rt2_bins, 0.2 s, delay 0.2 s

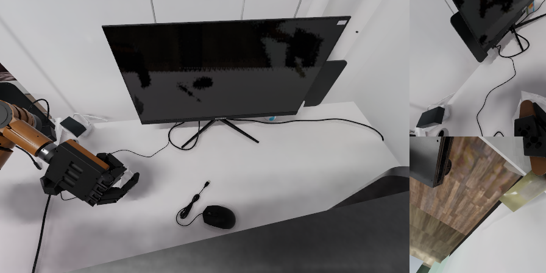R 70 -653 20, -33 -9 -94, 17 97 -16, 29, tips -94 -79 144, -92 -108 144, -66 -123 145, -37 -90 43, -19 -109 34. L 419 217 126, 66 -25 -71, -34 -94 2, 81, tips -93 67 154, -125 152 154, -100 170 150, -37 91 42, -19 109 35. Base. Head -12 55. Camera 96 -13 705, 56 -12 -82, -21 -98 0

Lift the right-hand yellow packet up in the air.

0 123 129 136 129 128 128 160 128 132 131 120 117 131 119 116 131 128 128 128 128 128 128 128 128 128 128 128 128 120 128 128 128 128 128 128 128 128 128 128 128 128 128 128 128 128 128 128 128 128
